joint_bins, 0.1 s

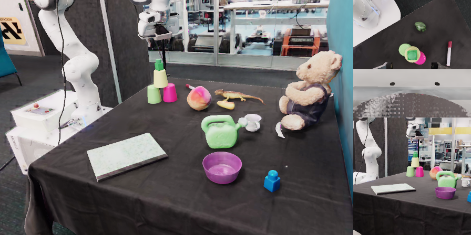R joints 19 -23 -4 -124 9 93 89, 383 135 303, -23 13 -96, 50 87 0, 79. Camera 1005 -912 538, -42 78 -46, 90 44 -7

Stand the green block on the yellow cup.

129 128 127 128 128 128 128 255
